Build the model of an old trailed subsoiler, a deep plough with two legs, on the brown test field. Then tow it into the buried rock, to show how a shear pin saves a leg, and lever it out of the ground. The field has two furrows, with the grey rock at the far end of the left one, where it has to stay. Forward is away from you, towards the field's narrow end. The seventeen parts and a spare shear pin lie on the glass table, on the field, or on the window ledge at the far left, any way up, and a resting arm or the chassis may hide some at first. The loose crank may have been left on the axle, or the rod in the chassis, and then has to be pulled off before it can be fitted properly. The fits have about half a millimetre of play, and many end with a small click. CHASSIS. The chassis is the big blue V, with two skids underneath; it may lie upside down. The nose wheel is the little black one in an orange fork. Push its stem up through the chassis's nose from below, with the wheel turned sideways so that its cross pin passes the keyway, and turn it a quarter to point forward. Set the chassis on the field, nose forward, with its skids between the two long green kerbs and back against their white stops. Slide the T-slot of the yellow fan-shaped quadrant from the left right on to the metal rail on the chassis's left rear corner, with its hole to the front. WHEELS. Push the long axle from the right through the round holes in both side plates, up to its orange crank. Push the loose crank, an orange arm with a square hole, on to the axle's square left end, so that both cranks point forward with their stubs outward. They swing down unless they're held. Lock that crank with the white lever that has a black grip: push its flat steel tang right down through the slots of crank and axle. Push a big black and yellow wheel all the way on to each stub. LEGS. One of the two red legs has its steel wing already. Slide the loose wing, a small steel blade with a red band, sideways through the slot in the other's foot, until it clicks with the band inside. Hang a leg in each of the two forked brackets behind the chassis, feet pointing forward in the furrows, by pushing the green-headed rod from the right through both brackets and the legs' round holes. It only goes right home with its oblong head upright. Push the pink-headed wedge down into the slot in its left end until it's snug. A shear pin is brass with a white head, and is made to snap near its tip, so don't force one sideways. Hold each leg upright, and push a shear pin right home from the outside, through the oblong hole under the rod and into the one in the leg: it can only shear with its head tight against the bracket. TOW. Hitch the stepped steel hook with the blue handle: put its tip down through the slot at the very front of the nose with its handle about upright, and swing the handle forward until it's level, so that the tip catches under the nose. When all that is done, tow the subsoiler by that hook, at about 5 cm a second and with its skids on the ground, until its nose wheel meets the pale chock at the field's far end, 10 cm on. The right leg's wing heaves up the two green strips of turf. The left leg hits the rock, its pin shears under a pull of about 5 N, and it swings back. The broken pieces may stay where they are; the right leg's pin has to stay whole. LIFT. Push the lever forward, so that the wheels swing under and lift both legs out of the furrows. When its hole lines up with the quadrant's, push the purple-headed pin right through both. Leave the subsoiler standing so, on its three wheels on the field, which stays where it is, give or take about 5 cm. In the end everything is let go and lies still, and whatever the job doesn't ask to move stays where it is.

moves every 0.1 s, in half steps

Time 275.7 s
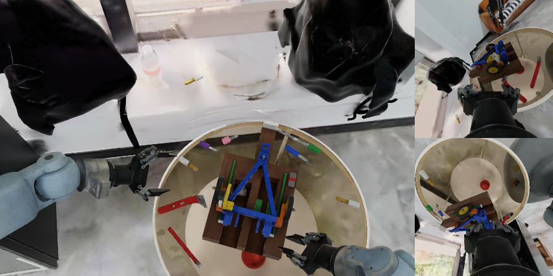C567 R538751291452580536438497422029e613633207 L477754337579556524480560423094e356676262

R424512470499512496500
R422518477499510496500
R423524485499506496500
R426526486499506498500
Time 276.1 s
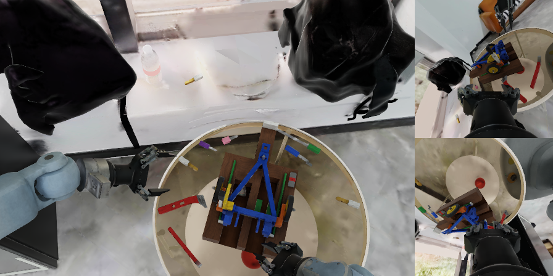C567 R524755288458582539431500428029e610633219 L477754337579556524480560423094e356676262

R429528495499504498500
R428534498499502498500
R431534505500502500500
R433534505500502500500
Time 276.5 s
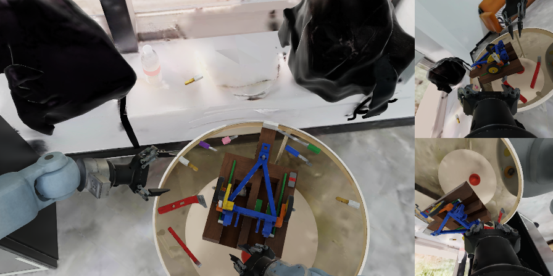C567 R511762288461583541429501430029e603637239 L477754337579556524480560423094e356676262

R435534510499504498500
R433534509500504500500
R433534511502504499500
R435536510
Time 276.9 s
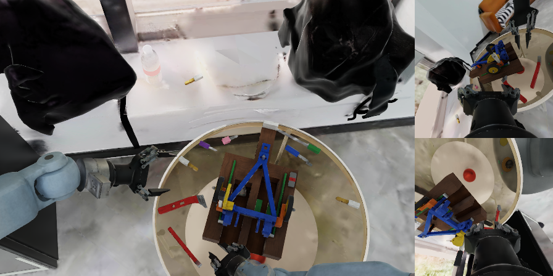C567 R498769290464583542426502433029e594646257 L477754337579556524480560423094e356676262

R437530510500502500500e464562561
R461518509e487554533
R465516505498504501500
R469516510
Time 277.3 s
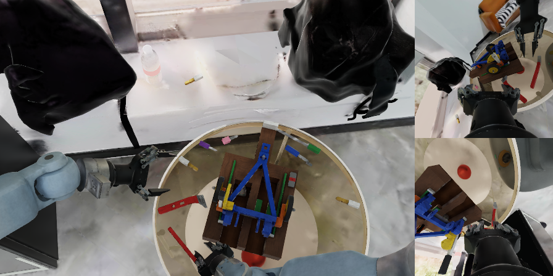C567 R489774291465584543425502434029e589656265 L477754337579556524480560423094e356676262

R466514507
R475512508e501550513
R479510506502502499500e509556507
R484508504
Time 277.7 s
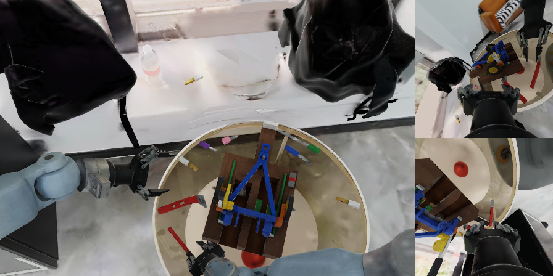C567 R485777292466584543424503435029e587664268 L477754337579556524480560423094e356676262

R484504502
R487504505e504534500
R487504505e510542498
R489506504499504503500
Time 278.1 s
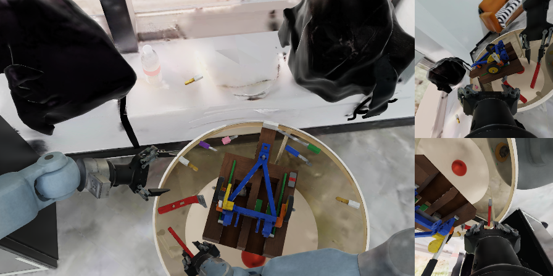C567 R483778293466584543424503435029e587670269 L477754337579556524480560423094e356676262

R489504504
R493502503
R497500503e506516498
Re507514495
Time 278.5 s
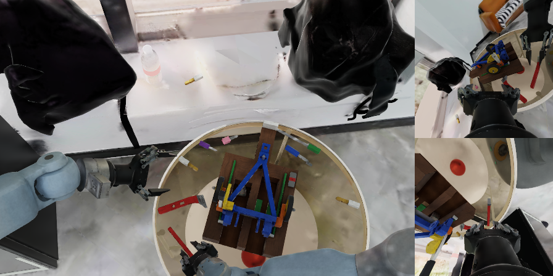C567 R482778293466583543424503436029e587672269 L477754337579556524480560423094e356676262

hold
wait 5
R498504501
R496508501
R496512501
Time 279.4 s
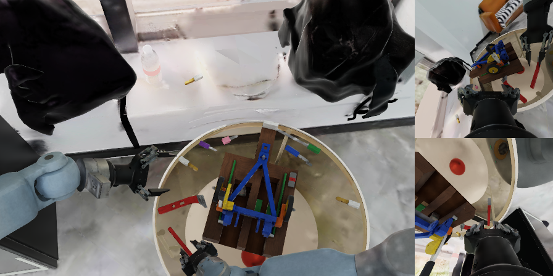C567 R481779294466583544423503436029e587674269 L477754337579556524480560423094e356676262

R496514501e510536494
R496514501e515542490
R494512502
R495510504499498503500
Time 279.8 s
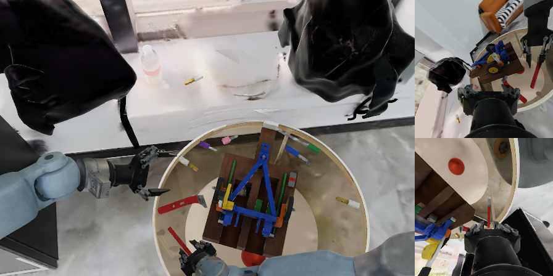C567 R480781294466583544424502436029e588680268 L477754337579556524480560423094e356676262

R494512502
R498514501e505522496
R496514501e505524496
R496512501
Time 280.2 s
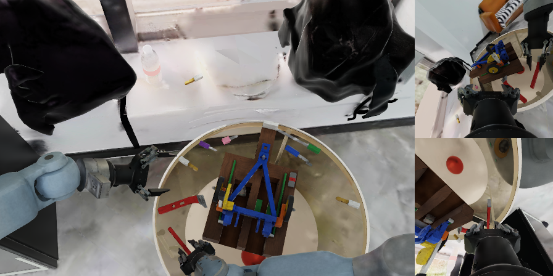C567 R480784295465583543424502435029e589683268 L477754337579556524480560423094e356676262

R497510503
R496512501
R496514501
R496514501
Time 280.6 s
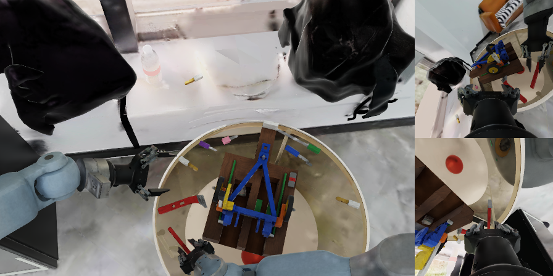C567 R479786296465583543424502435029e588685268 L477754337579556524480560423094e356676262

R494512502
R494512500
R496512500499500503500
R496514501
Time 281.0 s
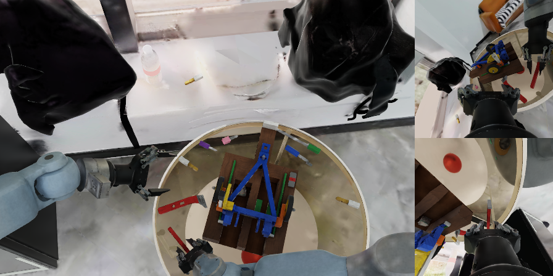C567 R478788296464583543424501435029e587686269 L477754337579556524480560423094e356676262

R499514503
R496512501
R494512500
R496508500
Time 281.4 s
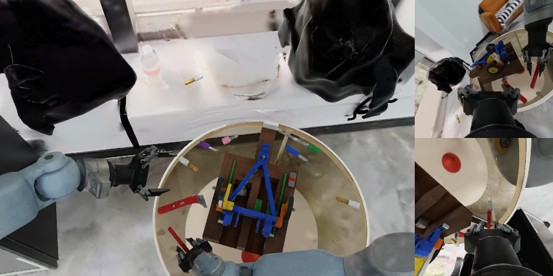C567 R478790297464583543424501435029e587688269 L477754337579556524480560423094e356676262

hold
hold
hold
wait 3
R500500500500500500472
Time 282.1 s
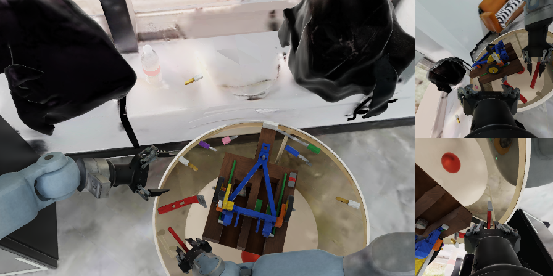C567 R478791297464583543424501435023e586688269 L477754337579556524480560423094e356676262

R500500500500500500472
R500500500500500500483
R500500500500500500492
R500500500500500500491
R500500500500500500491
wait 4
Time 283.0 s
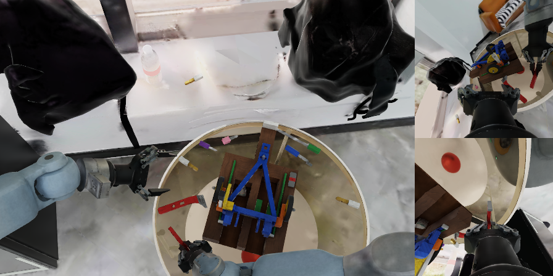C567 R478791297464583543424501435010e587687269 L477754337579556524480560423094e356676262

R503470501500498500491 L499500498500500500460
R506440504501496497491 L499500498500500500460
R504424509506496498491 L500500500500500500460
R508424510507494495491 L500500500500500500470
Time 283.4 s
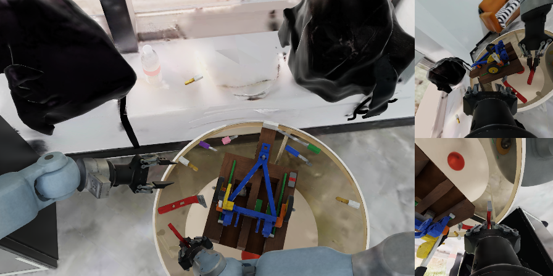C567 R479780297465583543425503433010e589680268 L477754337579556524480560423048e356676262

R515426511508490493491 L500500500500500500482
R516426519510490494491e523454482 L500500500500500500491
R517430515510490492491e524458480
R517428515510488492491
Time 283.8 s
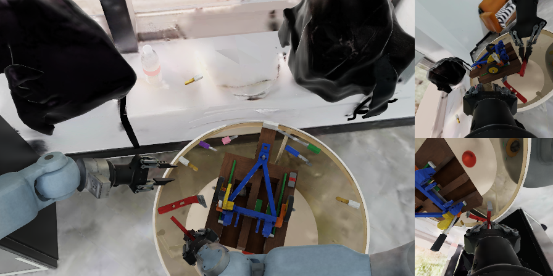C567 R482766300466583545431511428010e592670265 L477754337579556524480560423035e356676262

R515426518510488494491
R524432523513486490491 L506494498489500500500
R528434523515484488491 L512488497476500499500
R526442522513486489491e501412474 L512484504478500500500
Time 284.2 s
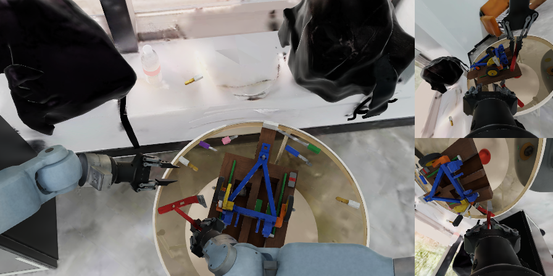C567 R487753304467581549440522423010e596658260 L479753336579558517481552417035e357677265

R528446528516482485491e495402470 L513484506477498501500
R538446532521478481491 L518480502468498502500
R530466521513488489491 L512486504481500501500
R529470519513488489491e490432469 L512486508483500500500
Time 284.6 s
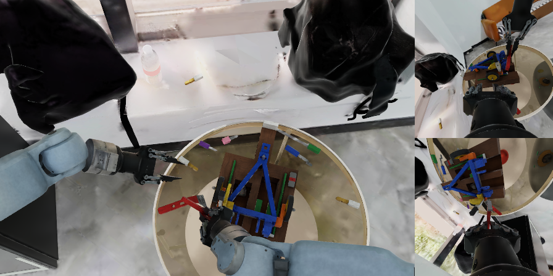C567 R492745309468578553453536419010e596643253 L482750336579561507481535408035e360677271

R534460526517480483491e485412456 L513486499470498499500
R544448536520478479491 L519478505466498500500
R546450536521478481491 L517480506466498500500
R547450538521478481491e493434443 L519478505468500500500
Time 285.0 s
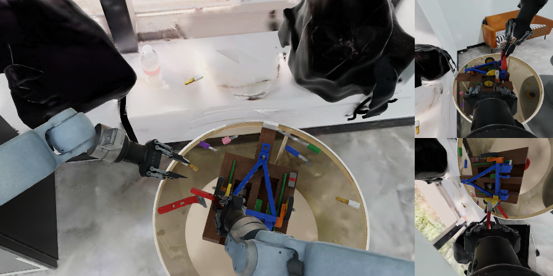C567 R500735315468575558473552419010e595630244 L486746335579560492482511402035e364677280

R545452534519478482491e484432444 L517480504466498500500
R547460538521478481491 L517480506466498500500
R546470536521480481491 L517480506466498500500
R545494534521480481491 L517480506467498502500
